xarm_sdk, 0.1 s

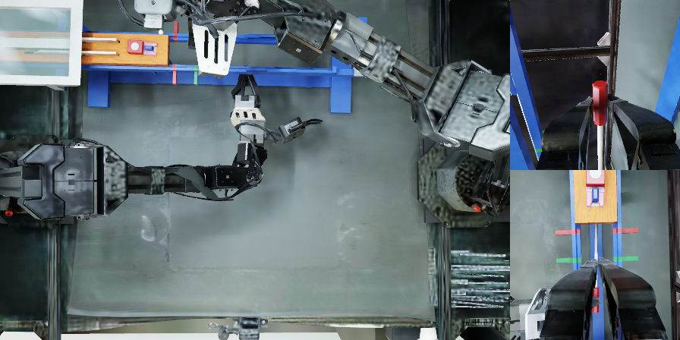R 230 88 225, 2 49 -87, 100 -4 0, 0. L 221 2 91, 98 -6 -17, -17 -4 -98, 13. Camera 10 -13 839, 2 0 -100, 0 -100 0
right.set_servo_cartesian([230.3, 87.6, 225.3, -179.8, -29.7, 87.7])
right.set_gripper_position(0)
left.set_servo_cartesian([221.0, 2.5, 91.2, -99.8, -2.6, -93.0])
left.set_gripper_position(184)

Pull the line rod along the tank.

right.set_servo_cartesian([230.4, 87.6, 225.1, -179.9, -29.7, 87.7])
left.set_servo_cartesian([222.0, 10.8, 92.1, -99.7, -3.3, -93.3])
left.set_gripper_position(0)
